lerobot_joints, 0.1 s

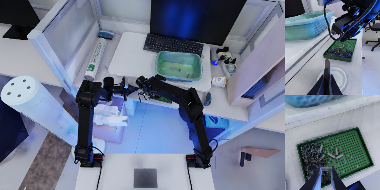R joints 40 125 97 -54 38 70, 408 -90 0, 45 -40 -80, -56 -82 10, 16. L joints -9 134 66 53 70 22, 435 56 -8, 14 -98 -9, -99 -14 -7, 11. Camera -134 29 873, 51 -2 -86, 0 -100 2
{"right_j1.pos": 40.3, "right_j2.pos": 124.9, "right_j3.pos": 97.4, "right_j4.pos": -53.6, "right_j5.pos": 37.6, "right_j6.pos": 70.5, "right_grip.pos": 18, "left_j1.pos": -8.7, "left_j2.pos": 133.8, "left_j3.pos": 66.1, "left_j4.pos": 52.7, "left_j5.pos": 70.5, "left_j6.pos": 22.2, "left_grip.pos": 12}

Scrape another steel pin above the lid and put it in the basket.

{"right_j1.pos": 40.3, "right_j2.pos": 121.1, "right_j3.pos": 93.6, "right_j4.pos": -46.7, "right_j5.pos": 34.2, "right_j6.pos": 56.8, "right_grip.pos": 0, "left_j1.pos": -8.7, "left_j2.pos": 133.8, "left_j3.pos": 66.1, "left_j4.pos": 52.7, "left_j5.pos": 70.5, "left_j6.pos": 22.2, "left_grip.pos": 0}
